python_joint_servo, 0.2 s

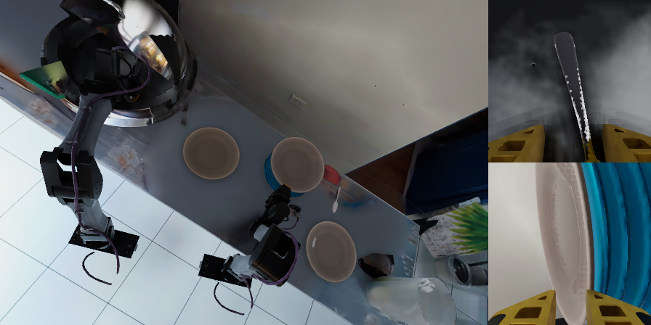R joints -20 94 18 65 -1 90, 366 -361 106, 93 -32 -20, -19 7 -98, 16. L joints 13 107 97 -32 8 5, 519 327 230, 76 3 -65, 7 -100 3, 36. Camera -4 0 988, 42 -17 -89, 23 -93 28
right.servo_j([-0.358, 1.645, 0.307, 1.136, -0.019, 1.569])
right.gripper.move(0.016)
left.servo_j([0.225, 1.869, 1.701, -0.553, 0.139, 0.081])
left.gripper.move(0.036)

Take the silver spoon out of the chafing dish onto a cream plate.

right.servo_j([-0.353, 1.669, 0.296, 1.155, -0.016, 1.569])
left.servo_j([0.209, 1.899, 1.719, -0.514, 0.109, 0.080])
